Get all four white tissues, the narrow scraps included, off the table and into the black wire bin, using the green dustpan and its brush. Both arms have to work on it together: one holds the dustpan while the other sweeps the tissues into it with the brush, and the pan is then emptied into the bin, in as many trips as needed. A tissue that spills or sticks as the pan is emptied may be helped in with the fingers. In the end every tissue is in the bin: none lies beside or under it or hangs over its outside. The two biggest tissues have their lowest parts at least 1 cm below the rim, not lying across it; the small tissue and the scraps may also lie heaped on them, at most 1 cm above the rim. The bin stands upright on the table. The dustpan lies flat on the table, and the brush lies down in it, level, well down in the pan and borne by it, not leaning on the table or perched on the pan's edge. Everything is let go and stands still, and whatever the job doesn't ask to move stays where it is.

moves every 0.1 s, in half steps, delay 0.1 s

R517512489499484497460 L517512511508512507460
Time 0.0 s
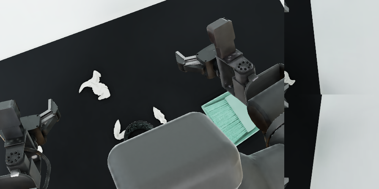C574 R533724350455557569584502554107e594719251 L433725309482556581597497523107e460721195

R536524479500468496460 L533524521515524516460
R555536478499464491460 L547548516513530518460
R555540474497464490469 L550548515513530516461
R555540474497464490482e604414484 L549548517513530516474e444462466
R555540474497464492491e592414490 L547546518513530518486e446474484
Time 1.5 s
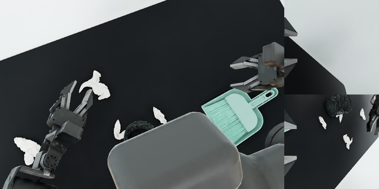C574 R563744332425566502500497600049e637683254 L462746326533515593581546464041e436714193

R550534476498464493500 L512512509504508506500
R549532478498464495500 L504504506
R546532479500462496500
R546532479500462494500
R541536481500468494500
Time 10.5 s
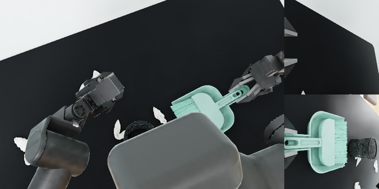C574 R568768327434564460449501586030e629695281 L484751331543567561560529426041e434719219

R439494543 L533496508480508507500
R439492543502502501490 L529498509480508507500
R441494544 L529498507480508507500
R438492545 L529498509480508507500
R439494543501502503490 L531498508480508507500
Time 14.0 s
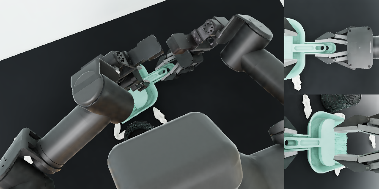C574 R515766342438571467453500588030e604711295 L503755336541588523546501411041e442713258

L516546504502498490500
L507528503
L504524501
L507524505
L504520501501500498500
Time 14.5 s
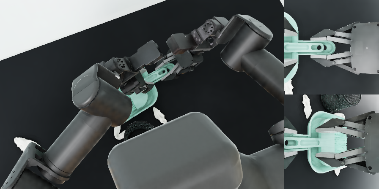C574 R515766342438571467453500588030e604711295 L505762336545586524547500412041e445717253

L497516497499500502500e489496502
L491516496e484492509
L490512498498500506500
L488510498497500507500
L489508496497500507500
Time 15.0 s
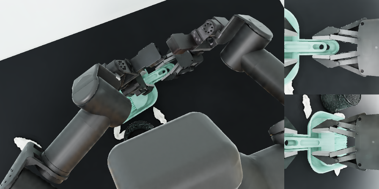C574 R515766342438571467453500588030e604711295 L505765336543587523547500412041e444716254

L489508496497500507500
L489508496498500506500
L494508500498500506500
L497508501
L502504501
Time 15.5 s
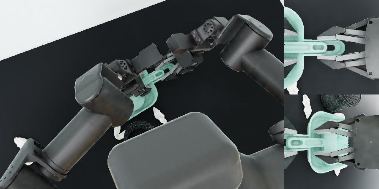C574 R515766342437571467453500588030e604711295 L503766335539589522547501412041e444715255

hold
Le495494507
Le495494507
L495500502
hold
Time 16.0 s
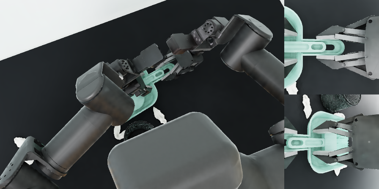C574 R515766342437571467453500588030e604711295 L504767336539590522547501412041e443715256

hold
hold
hold
hold
hold
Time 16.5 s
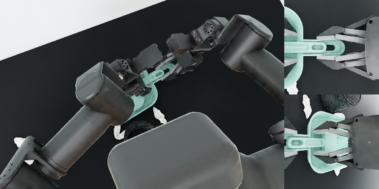C574 R515766342437571467453500588030e604711295 L504767335539590521547501412041e443715256

L500500500498500499460
L500500500498500499460
L498496499500500500472
L499494497500500500481
R499500502 L495480496500500500481
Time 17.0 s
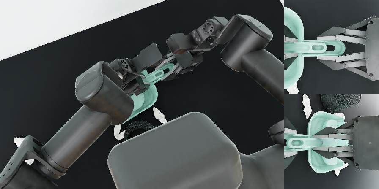C574 R515766342437571467453500588030e604711295 L503766335539590521547500412019e442714256

R500500504 L491468495500500500481
R502502524 L484458496503502499490
R502504539501502498490 L481456495503502497490
R501504560 L473464498506500489490
R502506569501500496490 L470472499509500482490
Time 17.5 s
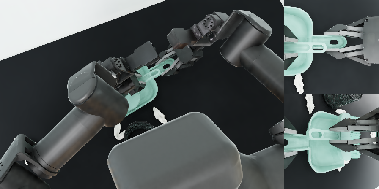C574 R516767347437571467454500589030e602711298 L500758334541589522547501412019e438713255

R503506565 L471484498506498483490
R503504555503500497490 L464484499510498478490
R502506550 L454480502516500470490
R500504534 L440484501517498468490
R500502517 L440486501517496468490
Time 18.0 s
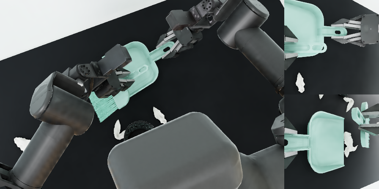C574 R516768360439572469454499589030e594709306 L491753334559575530546500411019e431715241

R502500505 L441488499517496468490
L438488500517498468490e480496445
L438488500515498467490e486496458
L435488501517496468490
L442490500514498469490
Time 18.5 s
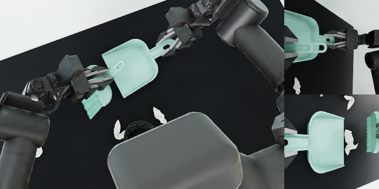C574 R516768362439572469454499589030e593708308 L478748334578548540546501411019e427716227

L451494499511498476490
L463492501510498480490
L480496501505500487490
L482498502504498491490
L482492502506500489490
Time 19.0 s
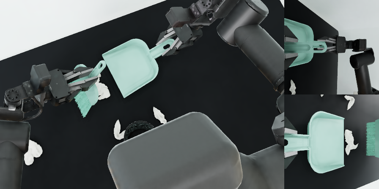C574 R516768362439573469454499589030e593708308 L469746334584530545547500412019e429716225

L483494500506500489490
L487496501504500491490
L487494501504500491490
L487494501505500491490
L489494502505498493490
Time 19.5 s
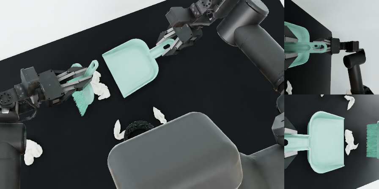C574 R516768362439573469454499589030e593708308 L465745334587522545546500411019e429717226

L489494502503498493490
L493496502
hold
hold
hold
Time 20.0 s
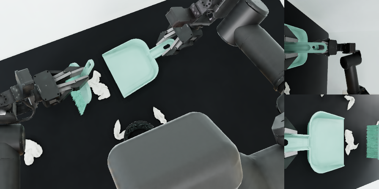C574 R516768362439573469454499589030e593708308 L463744334587518546547500412019e430717227

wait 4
R491514496 L502516501
R482526491 L503532503
R479528488 L507536505
R486524492 L507530505
R493516497 L513522505
R494510498 L521518508
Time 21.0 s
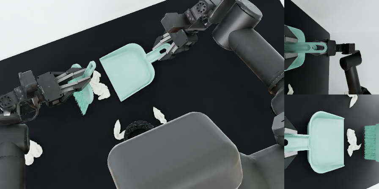C574 R513774360439573468454500589030e590710308 L464750335587517546547500412019e433718230

R496504500 L538510519
L550504527
L561500532
L563500532
L563498530
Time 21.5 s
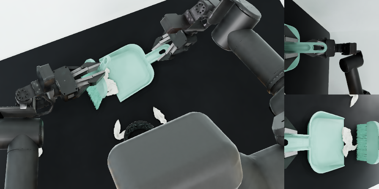C574 R513774360439573468454500589030e589710308 L475752341587517547547500412019e438720234

L561498530
L554498527
L548496525
L543496523e502496522
L543496521e499494521
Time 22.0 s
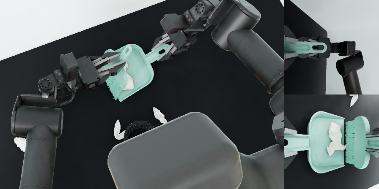C574 R513774360439573469454499589030e589710308 L490750349587516547548500412019e443721240

L530498511
L521496508
R506500502496500505490 L493486497
R509500504495500509490 L475478486
R508498507495502507490 L473484486e466492483
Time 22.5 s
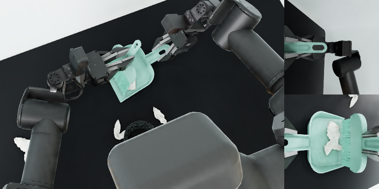C574 R513775360438571467453500588030e589710308 L492748350587517546547500412019e442720241

R505494508497502507490 L479488488e469490486
R504494506496500509490 L483488487
R506496507495500509490 L483488489
R504494506495500507490 L485492490
R503494508498502506490 L486494492
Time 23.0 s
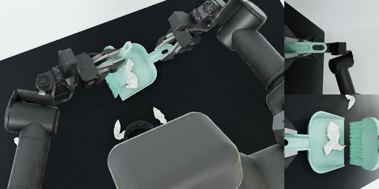C574 R515775361434566465453500588030e587709309 L487745347587517546547500412019e436719238

R502494505498502506490 L489494494
R502494505498500506490 L492494493
R502494505498500506490 L490496492
R502494505 L490496492
R500496504499502504490 L491496495
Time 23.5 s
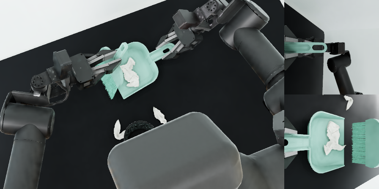C574 R516775361431563464453500589030e586709311 L484743346587517546547500412019e435718236

R500496504 L497498497
R499496504
R499494504
R499496502
hold
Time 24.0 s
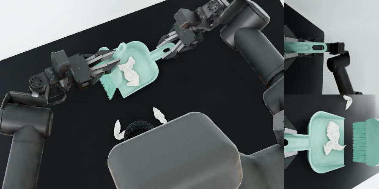C574 R516775362430562464454500589030e586709310 L484742345587517546547500412019e434718235

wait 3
R513480482491496495490 L486502475502494501490
R527460463483494489490 L472500451502490501490
R531456458483494489490 L467504440500488500490
R530458454483492489490 L469500441500488500490
R533456453482492487490 L468500439500488500490
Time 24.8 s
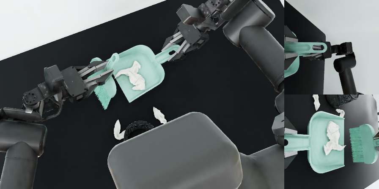C574 R521767355436562454451513586030e593708308 L479743336584517552553501415019e431717224

R531458458482494487490 L468500443500488500490
R532458456482494487490e552468505 L474502451500490500490
R532456454482492487490e554460510 L478500457500492500490
R533462457484492485490 L479500464500492500490
R530460456482492487490 L487500478
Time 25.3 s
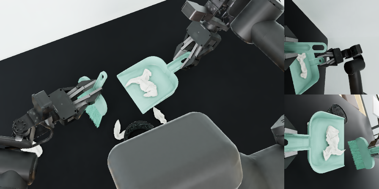C574 R530754344447559439449535579030e606701308 L472743323578517560561501421019e427714208

R532458450480492486490 L493500489
R529462453483492487490e540456513 L495498496
R528470449482492487490e540452513 L496498499
R531474446482492485490
R525476445483494487490
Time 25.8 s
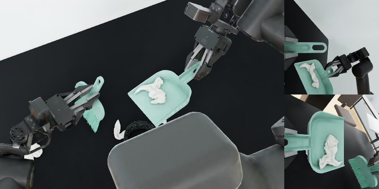C574 R537744331457553427450553568030e614693310 L471743321578518560561501421019e427713205

R515490467490496492490
R511498470491496495490e514474509
R511498466489496494490e515470512
R513498471492496493490
R507498475494498493490
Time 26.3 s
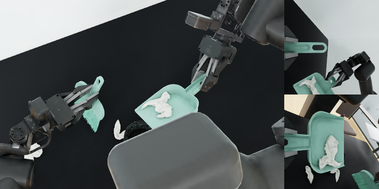C574 R540742323462548421451562561030e618688310 L471743321578517560561501421019e427713205

R506498479495498496490
R505500481495498496490
R506502483495498496490e507480511
R506500483494498498490e506476513
R509500488497498497490
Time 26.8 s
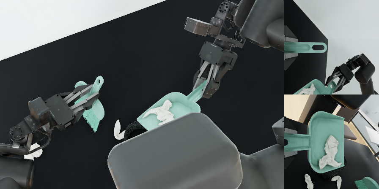C574 R541741319464546419452566558030e619686311 L471743322578517561561501421019e427713205

R504500489
R502500490497498497490
R503502493
R501502496e500492504
hold
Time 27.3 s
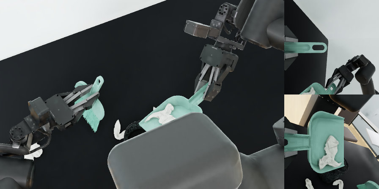C574 R541740317466545417452568556030e619684312 L471743322578517561561501421019e427713205

hold
hold
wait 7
R492488503508500490490
R485476505517500479490
R482464502519498477490
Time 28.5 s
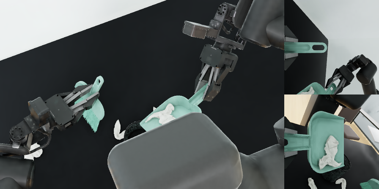C574 R540739318470552420459569560030e619682314 L471743322578517561561501421019e427713205

R484462496519498479490
R487464495516498480490
R488466493515498482490
R486468492513498483490e483476528
R486468491512498485490e480474529
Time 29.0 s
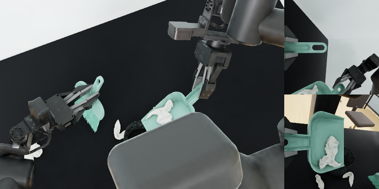C574 R538732317480565427470567568030e616678318 L471743322578517561561501421019e427713205

R488470493514498486490
R486472491511498487490
R486476492511498487490
R486478492511498487490
R486480491511498489490e469474531
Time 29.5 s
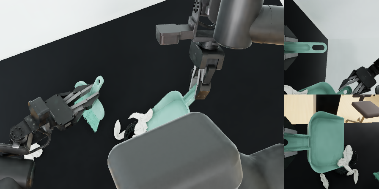C574 R535725315490575435480563575030e610674325 L471743322578517561561501421019e427713205

R486480491509498488490e467472530
R492484499507498492490
R494494498
hold
hold
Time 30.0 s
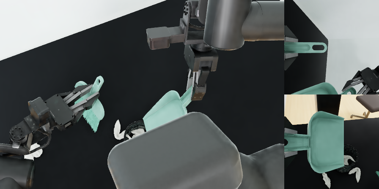C574 R533723314495578438482560578030e606671329 L471743322578517561561501421019e427713205

hold
hold
hold
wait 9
R512520519503496510490 L502500501
R524540539507492520490
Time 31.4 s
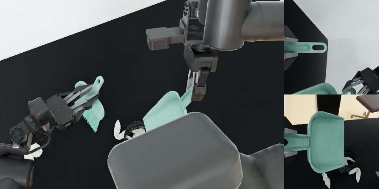C574 R533724315494579439478558578030e608670328 L471743322578517561561501421019e427713205

R532546540506496519490 L504500501
R530546539506496519490 L514502508
R530548546509494521490 L524502516500498500490
R529546541508494518490 L528500517
R530546539506494519490 L541500526
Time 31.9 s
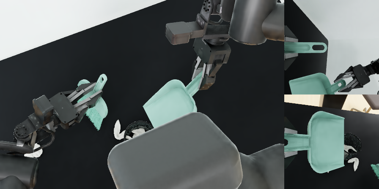C574 R539734325483581444464547580030e619670320 L473743323577517561562501422019e428714207

R530550544507492522490 L557502537500498500490
R532546540508494518490 L555500536
R528544534506496517490 L557500535501498498490
R525546531506494519490 L560500540500496500490
R527550531506494517490 L562502539
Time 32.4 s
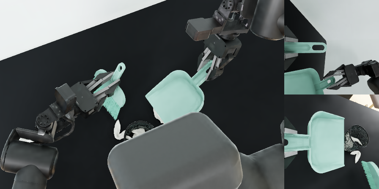C574 R545745335471581448449533580030e624670315 L486744332575518563564501423019e434719213

R525552531507492520490 L563500537501498498490
R521554529509492523490 L566504534501496498490
R519548524506494517490 L561504525
R521550525507494520490 L558502499498498499490
R520556531510492525490 L560502476
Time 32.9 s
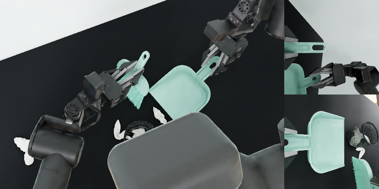C574 R549758343458577453437513577030e623675314 L502744339573517566567501426019e443723219

R522546521505494515490 L549502474
R514532514503498510490 L539502464
R510524514504496512490 L536502450500498500490
R511526515505496510490 L542504441
R508518512502498505490 L528504461
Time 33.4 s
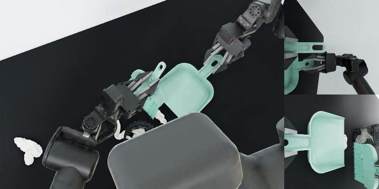C574 R552766347451574454432501574030e618681315 L512744329573517567568500426019e446723212

R504508506 L520500471
R503502503 L518500470
L520502469500500500490
R501502503501500503490 L518502475
L514500480
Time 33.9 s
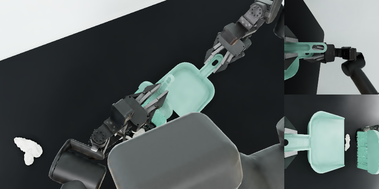C574 R553767348451574454432500574030e617683315 L516745323572517567568500426019e447722207

L511500483
L509502486
L509502488
R502500501 L509500488
R502500501 L509500488
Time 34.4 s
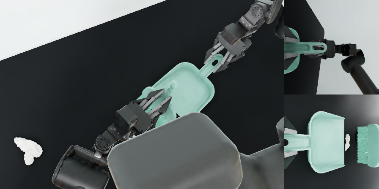C574 R553768348450573454432500574030e616684315 L518745320572517567568500426019e447722204

R502502501 L509500488
L505500493
hold
hold
hold
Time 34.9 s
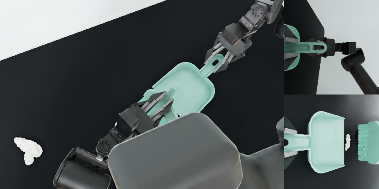C574 R553768348450573454432500574030e616684315 L519745318572517567568500426019e447722203

R493512495 L504514501
R487526489 L507528503
R487530484 L507534505
R492528486 L506528507
R497518492 L514518514
R500512496 L520512520
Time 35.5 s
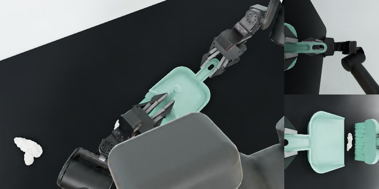C574 R550773346450573454432499574030e614687315 L521750319573517567568500426019e449723205

R501506498 L531504531
R501504498 L538500536
L540494536
L536496535
L534496534
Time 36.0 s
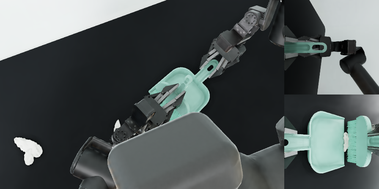C574 R550774346450573454432499574030e614687315 L529751326573517567568500426019e455725212

L533498532e503504544
L524496522e488502536
R503502499 L513494511
R505500504496500505490 L492486493
R509500505493500508490 L477478481
